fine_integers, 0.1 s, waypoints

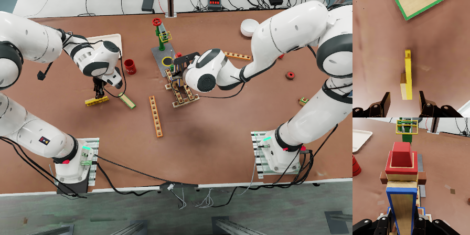R 368 -40 173, 68 21 -70, 31 -95 1, 32. L 314 432 81, -14 48 -87, -96 -27 0, 50. Camera -257 11 1030, 39 -1 -92, -5 -100 -1
36827,-4018,17304,-27605,-4386,-11639,3206,31449,43186,8098,-22020,16790,5899,4968

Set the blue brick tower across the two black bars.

36964,-3600,16832,-27611,-4389,-11561,35,31472,43198,8109,-22063,16789,5768,4951
